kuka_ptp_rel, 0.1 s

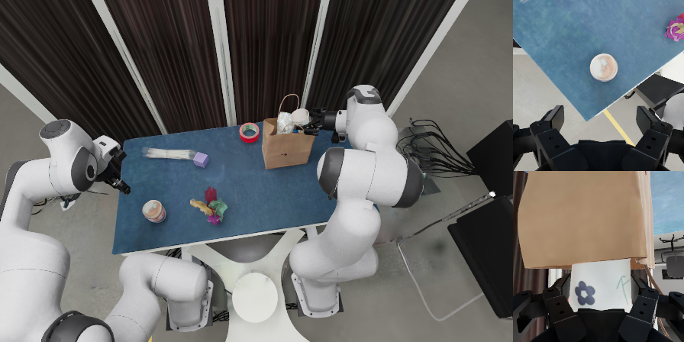R joints -5 8 -18 -128 79 106 4, 571 -257 284, 42 83 -37, -89 46 4, 65. L joints -17 -48 37 -145 27 102 -5, 307 427 350, 0 1 -100, -59 -81 -1, 82. Camera -133 -22 1202, 47 -3 -88, -9 -100 -2

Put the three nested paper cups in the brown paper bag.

R: GRIP(65.4)
L: GRIP(82.3)
